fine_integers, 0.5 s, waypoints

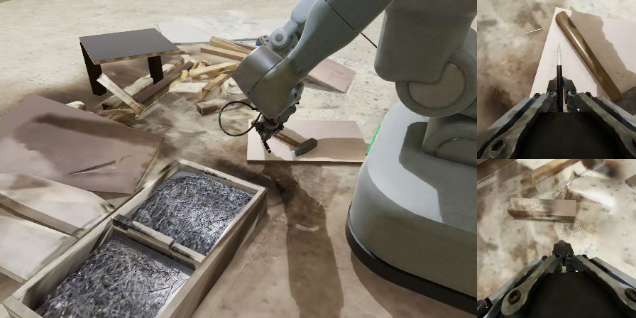R 540 -327 96, 47 -25 -85, -48 -88 0, 1. L 397 -113 49, 34 -41 -85, -76 -65 1, 9. Camera -32 881 748, 38 -71 -59, -89 -46 -1
54047,-32729,9603,28083,-7115,8071,131,39718,-11340,4889,25495,-11795,7275,938

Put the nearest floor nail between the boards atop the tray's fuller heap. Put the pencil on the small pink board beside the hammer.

53341,-31147,10032,28405,-6352,8151,0,40121,-12109,3412,25546,-11827,7304,0
